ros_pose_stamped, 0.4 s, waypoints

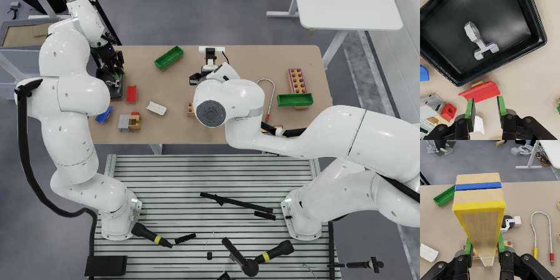R 376 2 350, 82 1 -57, 2 -100 0, 32. L 574 439 101, -23 -19 -96, 90 -42 -13, 33. Camera -192 -1 1043, 41 1 -91, 0 -100 -1
right_pose: {position: {x: 0.3757, y: 0.0019, z: 0.3500}, orientation: {x: -0.887, y: -0.007, z: -0.462, w: 0.005}}
right_gripper: {position: 0.0319}
left_pose: {position: {x: 0.5738, y: 0.4390, z: 0.1015}, orientation: {x: 0.830, y: 0.538, z: -0.147, w: 0.017}}
left_gripper: {position: 0.0326}

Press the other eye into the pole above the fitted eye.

right_pose: {position: {x: 0.3755, y: 0.0019, z: 0.3497}, orientation: {x: -0.886, y: -0.008, z: -0.463, w: 0.003}}
right_gripper: {position: 0.0000}
left_pose: {position: {x: 0.5822, y: 0.4884, z: 0.0832}, orientation: {x: 0.763, y: 0.642, z: -0.075, w: 0.010}}
left_gripper: {position: 0.0324}
